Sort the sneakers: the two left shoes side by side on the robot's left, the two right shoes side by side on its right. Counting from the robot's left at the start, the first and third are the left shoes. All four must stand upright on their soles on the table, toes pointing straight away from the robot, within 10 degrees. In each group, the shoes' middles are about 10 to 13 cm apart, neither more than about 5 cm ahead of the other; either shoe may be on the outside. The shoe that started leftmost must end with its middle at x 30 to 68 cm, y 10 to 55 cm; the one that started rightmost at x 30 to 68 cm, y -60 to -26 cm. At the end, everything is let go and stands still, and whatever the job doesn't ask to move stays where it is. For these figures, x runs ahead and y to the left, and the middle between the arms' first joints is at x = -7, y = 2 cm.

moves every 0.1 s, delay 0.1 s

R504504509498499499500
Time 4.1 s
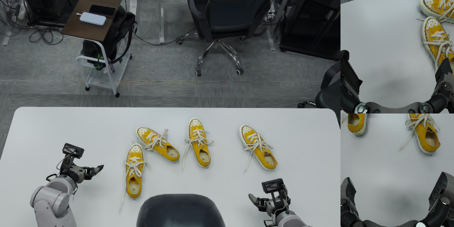C561 R593783322477559577596500529121e579772205 L424782354527560575595496468121e432775236

R508508518496497499500
R512509526494495499495
R514510529494495498495
R515509531494496497494
R514510530494495497500
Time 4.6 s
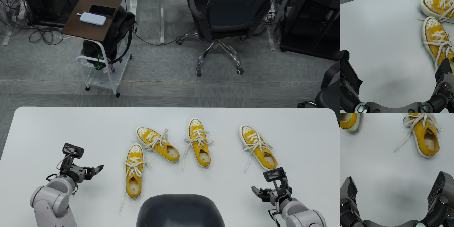C561 R598788332473566570594502535117e589773217 L424782354527560575595496468121e432775236

R514510531494495497500e535488535
R514511530494495497500e535484534
R516511530493495496495
R516510530494496497495
R515509531494496497494
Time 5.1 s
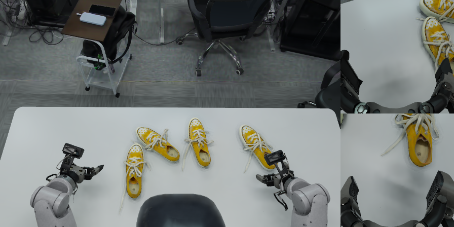C561 R605794346470575559591503542112e603768234 L424782354527560575595496468121e432775236

R514509529494495497500e518480537
R509503519497497498500e516483522
R511503515497498497500
R509506516496498498500
R509505517497498498500
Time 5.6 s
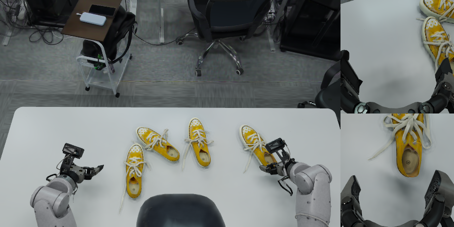C561 R610798357469581550588503548108e610761248 L424782354527560575595496468121e432775236

R507502513498498499500
R505502510498499499500e507489513
R505502509498499499500e507488511
R506502507
R505501507499499499500
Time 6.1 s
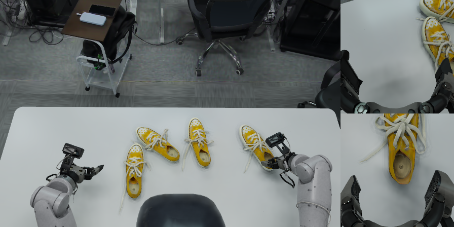C561 R613800362469583546586504550108e611757256 L424782354527560575595496468121e432775236

R503501506
R503501506499499499500
R502502506e504492507
R502501505e505492505
R503500502
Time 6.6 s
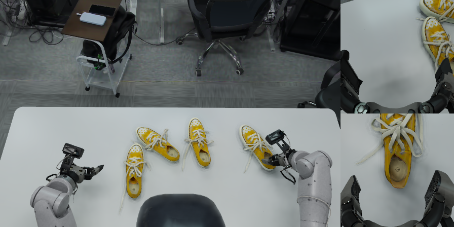C561 R614802365469584544585504552108e611755260 L424782354527560575595496468121e432775236

R502499501
hold
hold
R499509504
R497518507
R493527509
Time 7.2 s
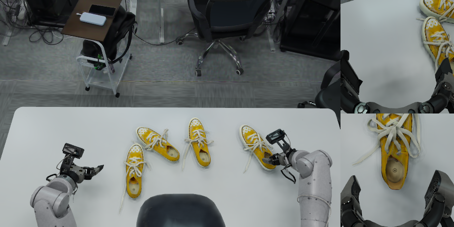C561 R615804366470584545586503551108e611754261 L424782354527560575595496468121e432775236

R491530511499499500500
R491531511
R490530512
R492525510
R492521508
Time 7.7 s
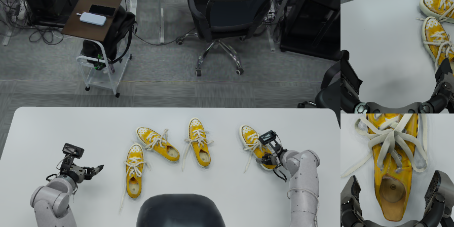C561 R612818372470585544585503552108e606755268 L424782354527560575595496468121e432775236

R495514506
R495510504
R497506503
R497505502
R498503501500500500460e503496502
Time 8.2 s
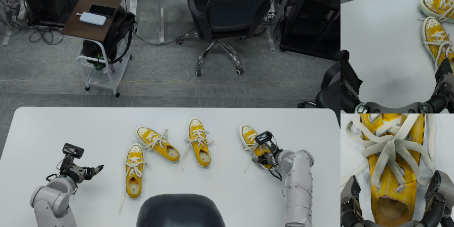C561 R610824374470585544585503552108e603754272 L424782354527560575595496468121e432775236

R498501500500500500460e503496501
R502500499499500499460
R500500500499500500460
R500500500500500500460
R500500500500500500460
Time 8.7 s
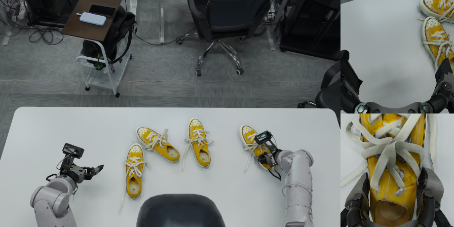C561 R610825374470585543586504552076e603753273 L424782354527560575595496468121e432775236

R499500500500500500460
R499499500
R500497500
R500495500
R500493500
R500489501
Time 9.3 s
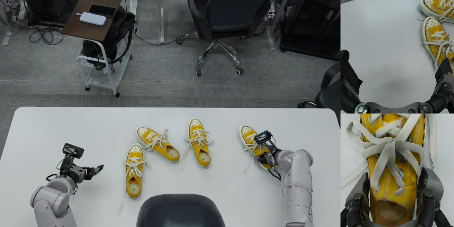C561 R610824374470585543585504552075e604754272 L424782354527560575595496468121e432775236

R501486501
R501482501
R502480502
R502486502
R502493502e505496499
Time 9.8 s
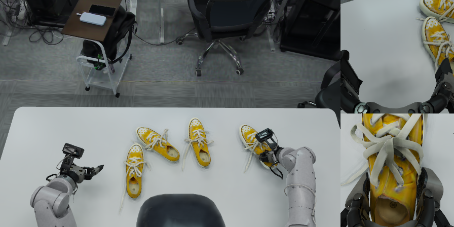C561 R609818374470585543585504552075e605753271 L424782354527560575595496468121e432775236

R501497501e504496500
R501497501
R501496503
R500497503
R500498502
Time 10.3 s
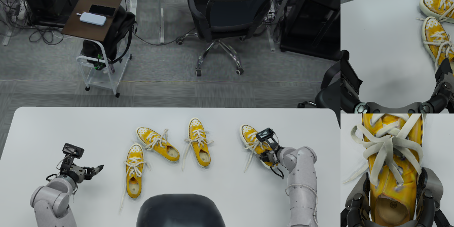C561 R610817374470585543586504552075e606753270 L424782354527560575595496468121e432775236

hold
hold
hold
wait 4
R498500500500504500490
R497500500500509500490
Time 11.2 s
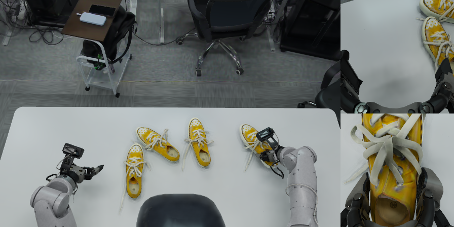C561 R610816375471585544586504551074e606753270 L424782354527560575595496468121e432775236

R493501498500513500490
R491502497499516500490
R488503497499517501490
R487502498500518501490
R488503498500517500490
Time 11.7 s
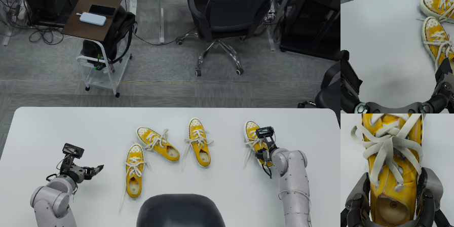C561 R607816375485585550597504524074e604758266 L424782354527560575595496468121e432775236

R488503498500516500490
R491510498500512501490
R492517499500507501490
R497518498499504500490
R498516498
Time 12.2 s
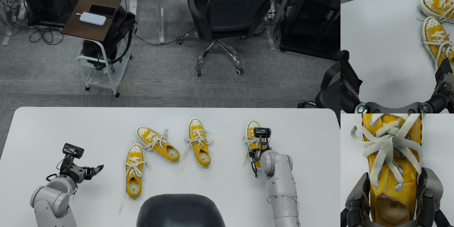C561 R603819375496585553600504501074e599762264 L424782354527560575595496468121e432775236

R499511499
R499508499
R499506498499500500526
R499505498499500500526
R499504498499500500522
